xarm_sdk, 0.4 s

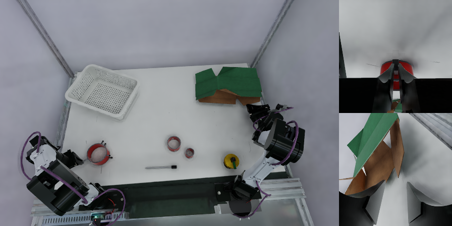R 410 -463 57, 95 -15 -26, -30 -60 -74, 45. L 168 427 43, 0 -1 -100, 88 47 -1, 12. Camera -85 13 959, 48 -3 -88, -6 -100 0
right.set_servo_cartesian([410.2, -462.9, 57.3, -109.3, -37.9, -86.8])
right.set_gripper_position(417)
left.set_servo_cartesian([167.9, 426.6, 43.3, -179.6, 0.4, 117.8])
left.set_gripper_position(111)

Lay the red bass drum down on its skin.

right.set_servo_cartesian([410.2, -462.8, 57.3, -109.3, -37.8, -86.9])
right.set_gripper_position(418)
left.set_servo_cartesian([166.6, 433.5, 42.6, -179.9, -1.4, 117.8])
left.set_gripper_position(79)
